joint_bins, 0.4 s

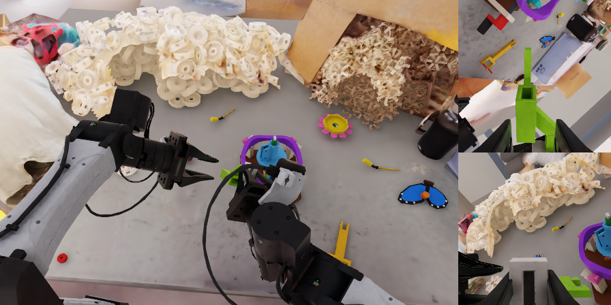R joints 58 57 37 10 39 37, 264 -6 276, 94 32 -14, 21 -84 -49, 23. L joints -3 78 67 -51 56 -73, 290 76 244, 23 -84 -50, 71 -20 67, 33. Camera -66 -12 752, 62 8 -78, 13 -99 0

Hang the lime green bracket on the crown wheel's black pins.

128 128 128 128 128 128 0 135 129 134 113 131 140 89
